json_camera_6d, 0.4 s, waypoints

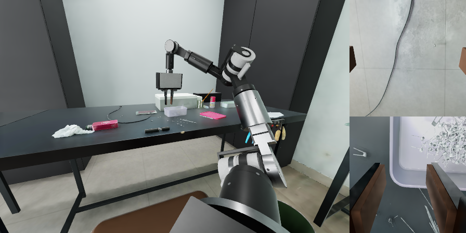R -36 -83 703, -4 94 34, 88 -12 46, 28. L -612 337 -105, -25 88 40, 94 13 31, 74. Base. Head -56 17. Camera 208, 0 -96 -29
{"right": {"position": [-0.036, -0.083, 0.703], "rotation": [-0.471, -0.317, 0.823, 0.881, -0.123, 0.457], "gripper": 0.028}, "left": {"position": [-0.612, 0.337, -0.105], "rotation": [-0.218, -0.452, 0.865, 0.942, 0.133, 0.307], "gripper": 0.074}, "base": [0.000, 0.000, 0.000], "head": [-0.979, 0.300]}

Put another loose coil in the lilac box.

{"right": {"position": [-0.057, -0.069, 0.690], "rotation": [-0.584, -0.291, 0.758, 0.811, -0.166, 0.561], "gripper": 0.028}, "left": {"position": [-0.612, 0.337, -0.105], "rotation": [-0.218, -0.452, 0.865, 0.942, 0.133, 0.307], "gripper": 0.074}, "base": [0.000, 0.000, -0.001], "head": [-0.977, 0.300]}
